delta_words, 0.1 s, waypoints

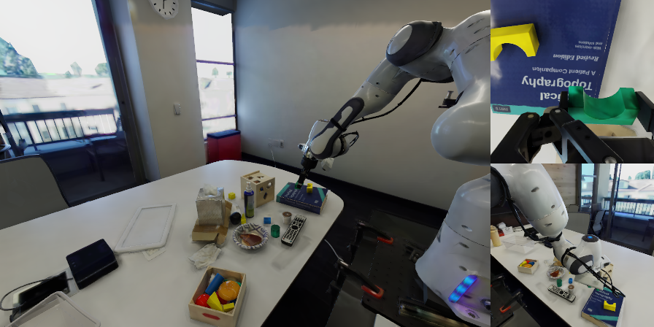R 279 479 919, -20 97 14, -46 3 -89, 65. Camera 617, -1 36 93, 100 2 0

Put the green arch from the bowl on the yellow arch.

R right 37 up 6 away 35 tipaway 1 ccw 4 tipleft 3 close 40
